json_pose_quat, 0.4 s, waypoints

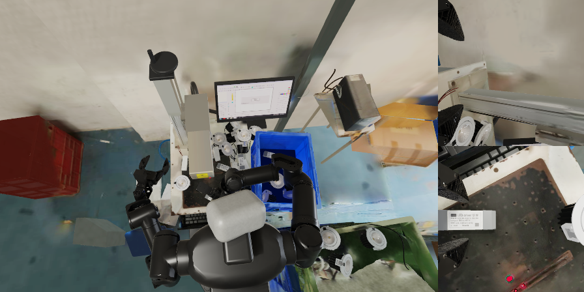R 244 70 27, 12 21 -97, 87 -50 0, 56. L 481 345 170, 92 -24 -29, -25 -97 2, 92. Camera 60 35 1281, 37 -2 -93, -9 -100 -2
{"right": {"position": [0.244, 0.070, 0.027], "rotation": [0.061, -0.859, -0.496, -0.108], "gripper": 0.056}, "left": {"position": [0.481, 0.345, 0.170], "rotation": [0.082, 0.798, -0.095, 0.589], "gripper": 0.092}}

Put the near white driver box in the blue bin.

{"right": {"position": [0.244, 0.071, 0.024], "rotation": [0.064, -0.859, -0.497, -0.106], "gripper": 0.012}}
